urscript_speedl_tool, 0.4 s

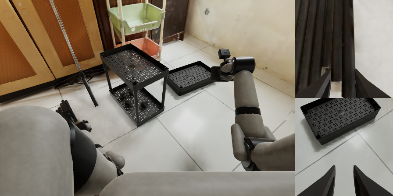R 339 451 594, 3 71 71, 100 0 -4, 26. L -387 694 441, -41 74 54, 80 0 61, 31. Base. Camera 741, 0 71 70, 100 0 0

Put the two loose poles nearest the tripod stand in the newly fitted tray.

speedl(in_tool([0.000, 0.000, 0.000, 0.00, 0.00, 0.00]), a=5) # right
rq_move(177) # right
speedl(in_tool([0.047, -0.002, -0.058, 0.00, -0.01, 0.00]), a=5) # left
rq_move(254) # left
set_base([0.000, 0.000, 0.000])
